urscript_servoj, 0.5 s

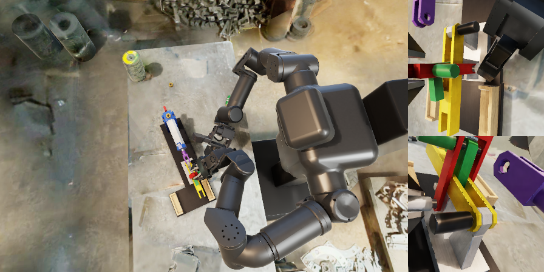R joints -8 -44 55 -114 -87 7 -17, 338 4 51, 51 70 -50, 20 -66 -73, 18. L joints 79 160 51 -131 -33 50 -74, 376 27 160, 51 9 -86, -29 96 -6, 27. Camera 364 209 1220, -4 -31 -95, -99 12 0
servoj([-0.1460, -0.7627, 0.9679, -1.9832, -1.5108, 0.1198, -0.3009]) # right
rq_move(212) # right
servoj([1.3811, 2.8003, 0.8932, -2.2808, -0.5734, 0.8763, -1.2843]) # left
rq_move(190) # left

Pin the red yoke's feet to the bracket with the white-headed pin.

servoj([-0.1483, -0.7758, 0.9581, -1.9945, -1.5194, 0.1170, -0.3014]) # right
rq_move(225) # right
